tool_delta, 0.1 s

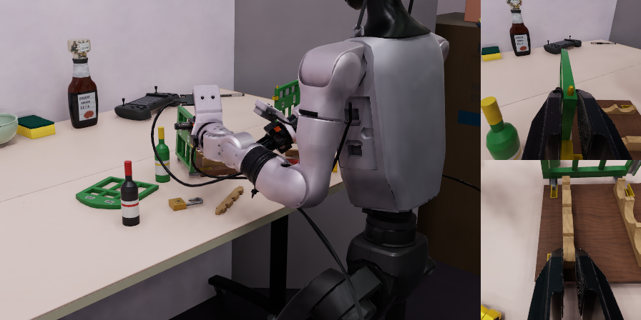R 18 441 1306, -83 50 -25, -29 0 96, 9. L -90 349 1249, -31 2 95, 95 1 31, 11. Camera 466, 0 32 95, 100 0 0

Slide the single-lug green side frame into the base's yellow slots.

R493498500500498502491 L499491501499500494489
